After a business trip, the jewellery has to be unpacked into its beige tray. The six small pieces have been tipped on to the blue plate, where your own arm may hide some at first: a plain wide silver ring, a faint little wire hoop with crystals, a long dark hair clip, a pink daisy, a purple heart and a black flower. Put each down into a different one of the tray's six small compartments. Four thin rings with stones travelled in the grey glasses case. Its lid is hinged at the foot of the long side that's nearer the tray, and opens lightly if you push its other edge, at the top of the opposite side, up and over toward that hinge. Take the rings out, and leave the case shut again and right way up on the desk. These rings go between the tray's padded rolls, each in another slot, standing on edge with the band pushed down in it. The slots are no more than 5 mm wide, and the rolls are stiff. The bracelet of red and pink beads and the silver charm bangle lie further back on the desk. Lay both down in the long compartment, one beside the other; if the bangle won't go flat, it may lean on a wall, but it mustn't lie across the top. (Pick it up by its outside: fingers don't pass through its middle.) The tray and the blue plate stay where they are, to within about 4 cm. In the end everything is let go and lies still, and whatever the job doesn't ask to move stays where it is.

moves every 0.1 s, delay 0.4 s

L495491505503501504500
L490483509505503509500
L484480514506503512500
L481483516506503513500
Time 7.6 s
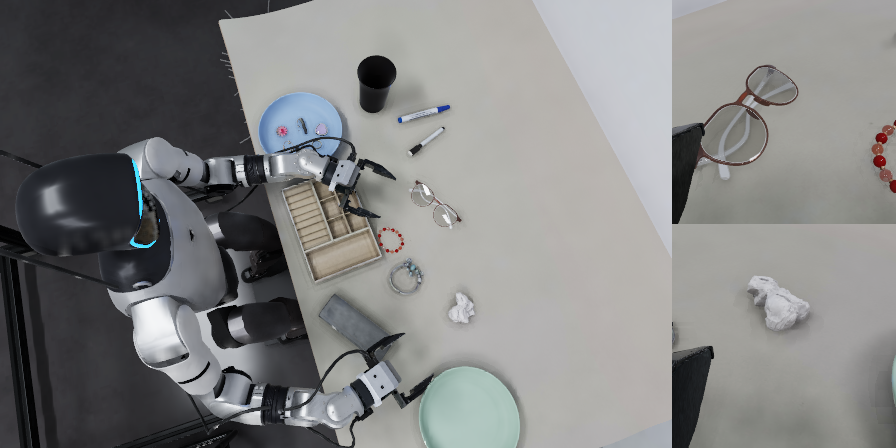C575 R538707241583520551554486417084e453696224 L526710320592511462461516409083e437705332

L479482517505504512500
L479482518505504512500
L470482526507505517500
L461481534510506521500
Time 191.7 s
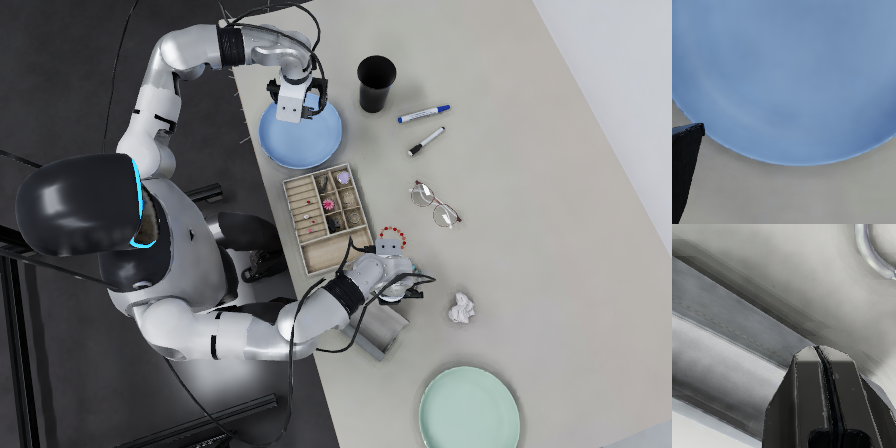C575 R523716268500600490600500501000e485660251 L480703368499600500401499516083e435651362

R480503485
R480508484
R482512486
R484514489
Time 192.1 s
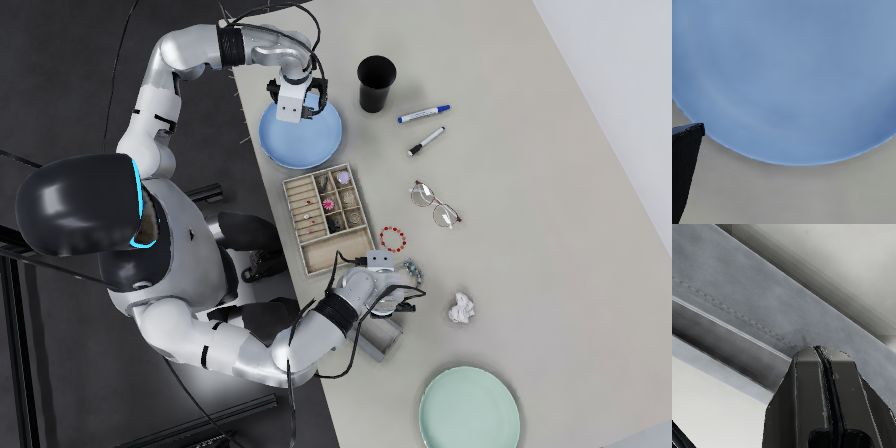C575 R518713261500600491600500501000e484656241 L480703368499600500401499516083e435651362

R488514493
R491513495
R494510497
R495508499
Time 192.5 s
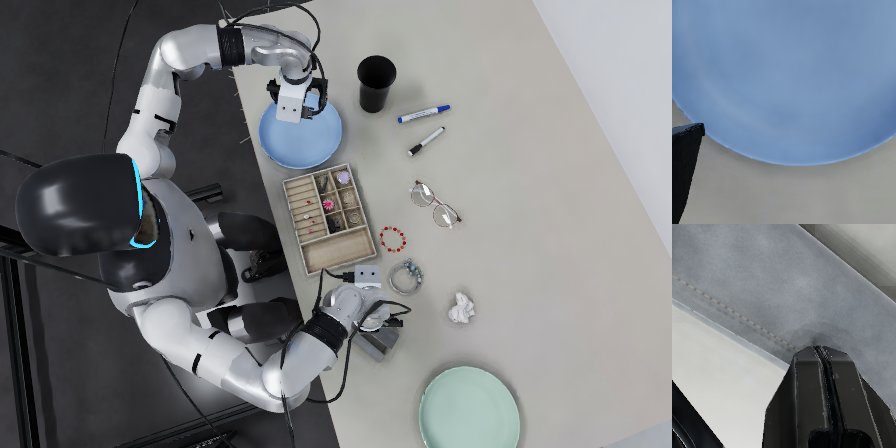C575 R513715256500599490600500501000e482655235 L480703368499600500401499516083e435651362

R497505501
R497504501
R497502501
R497502501
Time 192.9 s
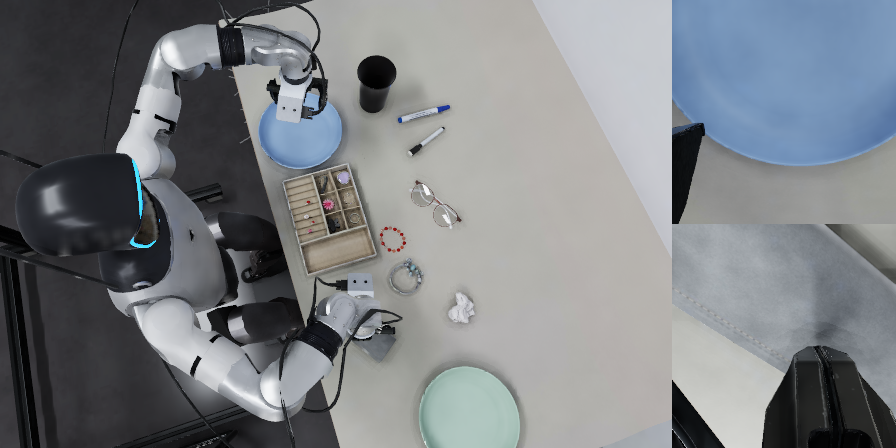C575 R510719253500599490600501501000e480656232 L480703368499600500401499516083e435651362

R498501501
R498502501
R498501501
hold
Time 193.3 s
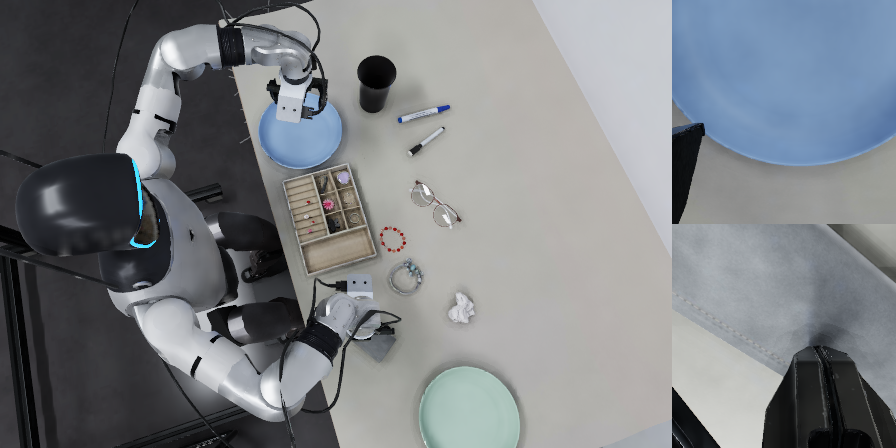C575 R510720253500600490600500501000e480657232 L480703368499600500401499516083e435651362

hold
hold
hold
R500495500
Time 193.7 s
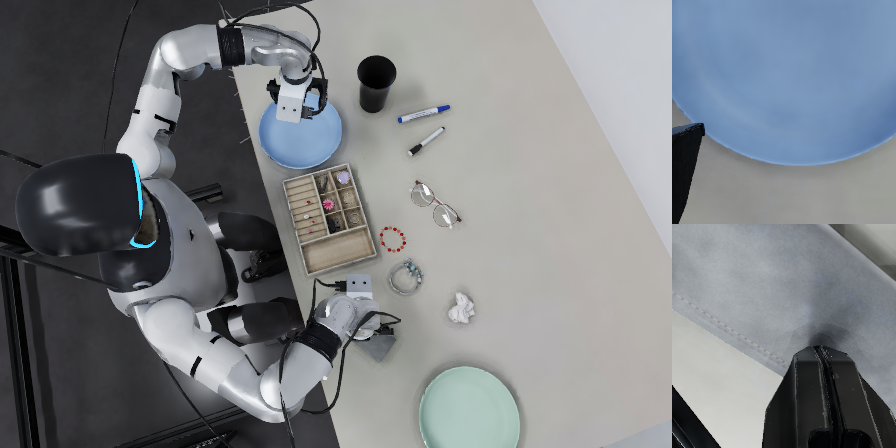C575 R510720253499600491600501501000e480657231 L480703368499600500401499516083e435651362

R500489500
R502479502
R503473503
R509476514504508495540
R515483525508516490540
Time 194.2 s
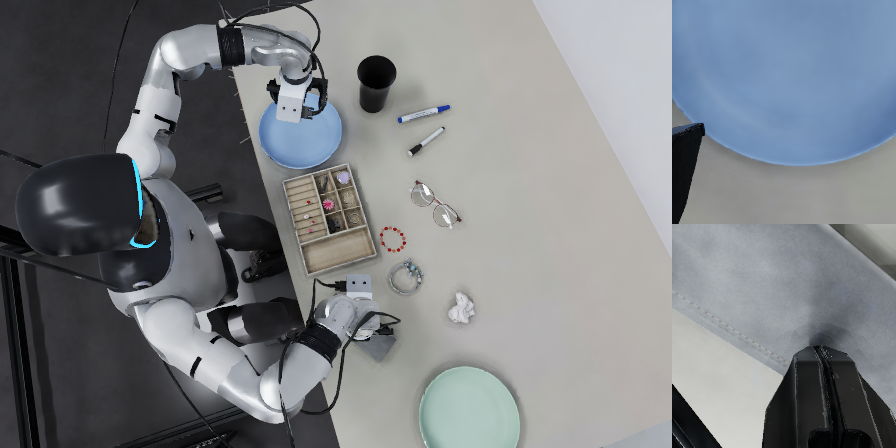C575 R510719253499600491600501500000e480656231 L480703368499600500401499516083e435651362

R523489541515525486533
R528492549518530485513
R525495542518527488500
R521495532515522491500
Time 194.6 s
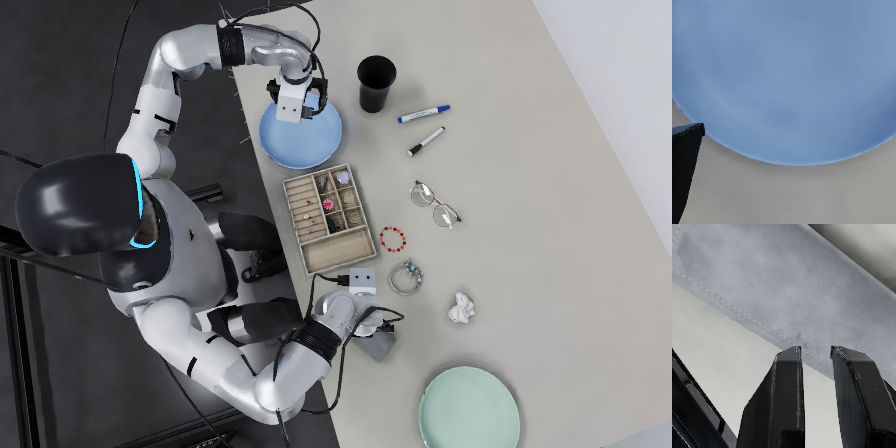C575 R512711258504600496600496493031e481654233 L480703368499600500401499516083e435651362

R519495526513518492500
R518496528513516492500
R518499527514516493500
R517500527514516494500
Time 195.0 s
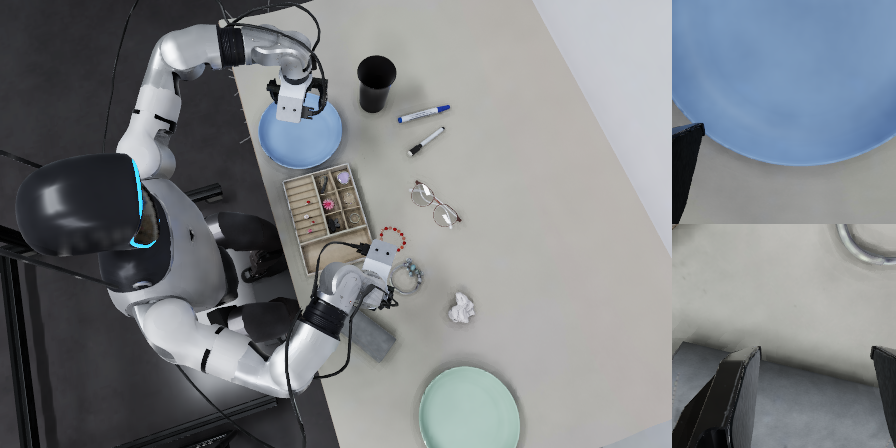C575 R519711271518598510592487464044e484660240 L480703368499600500401499516083e435651362

R518500527514516494500
R519500525514516493500
R519504525515516493500e496515514
R520507527517516493500e495515513
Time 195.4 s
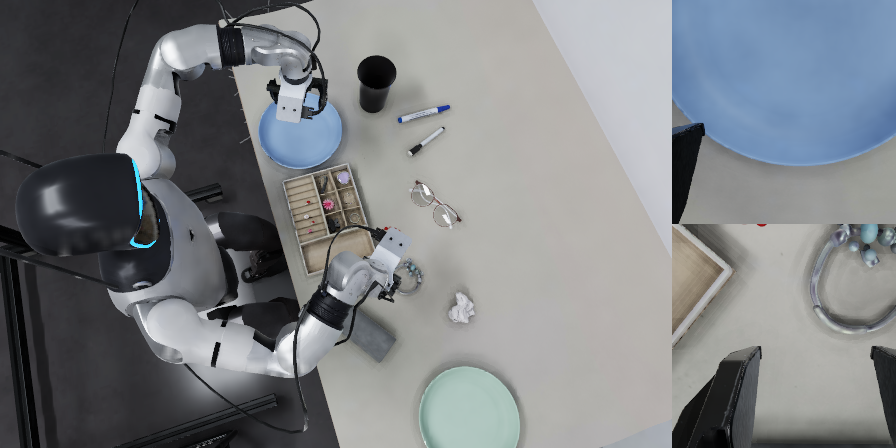C575 R525712281528594520582488444044e484668246 L480703368499600500401499516083e435651362

R514507524515511496500
R509505518510507497500
R506499509505503497500
R502498507502500498500
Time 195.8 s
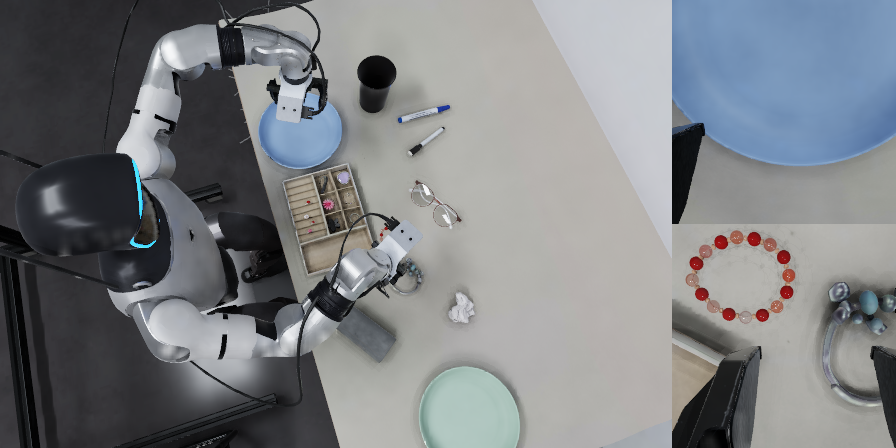C575 R531715290540587529566495425044e483675252 L480703368499600500401499516083e435651362

R500497506
R499497506
R499496506501498498500
R499496507501497498500
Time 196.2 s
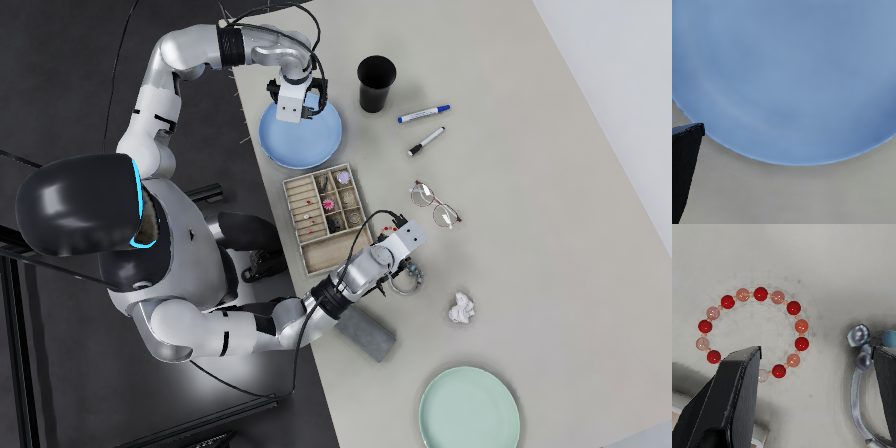C575 R533717293544583533560500420044e482678254 L480703368499600500401499516083e435651362

R499497506
R500499503
R500498502
hold
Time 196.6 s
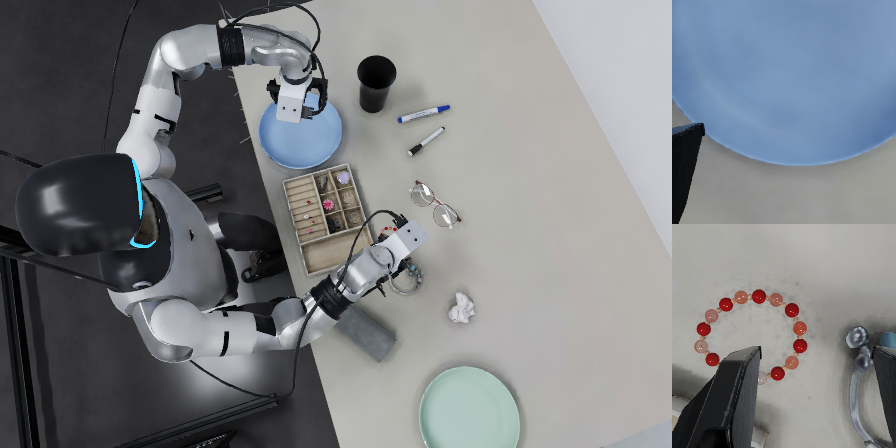C575 R533717294544583534560500420044e482678254 L480703368499600500401499516083e435651362

hold
hold
hold
R503507501500503500492
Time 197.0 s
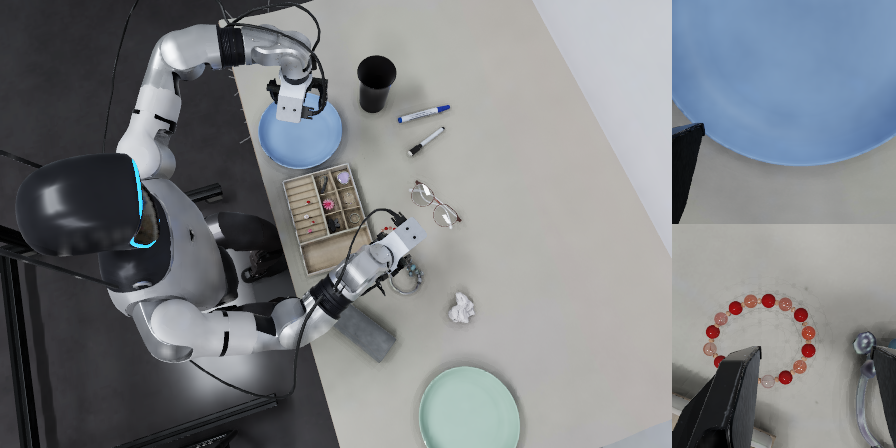C575 R533716295545582535561500421044e482678254 L480703368499600500401499516083e435651362

R506514503500505500492
R510520503499507500484
R511522501499507500484
R508519500499505499488
R505516498499503499495
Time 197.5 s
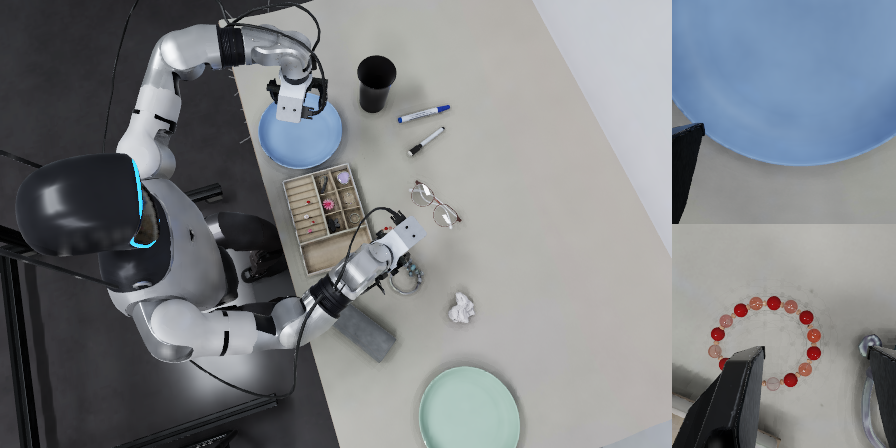C575 R533718296545582535560501420037e481678255 L480703368499600500401499516083e435651362

R503512499
R500512498
R500510498
R499508498
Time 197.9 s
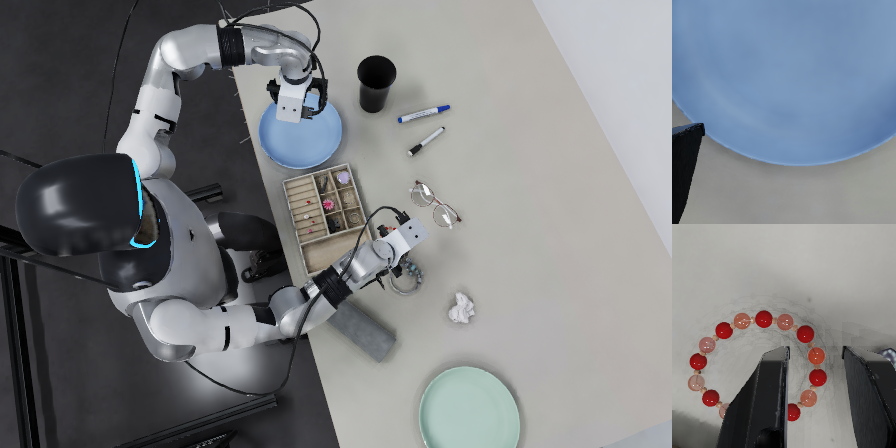C575 R536724297547582532555501417020e481679259 L480703368499600500401499516083e435651362

R499507498
R499506498
R499505498499500500492
R499505498499500500492
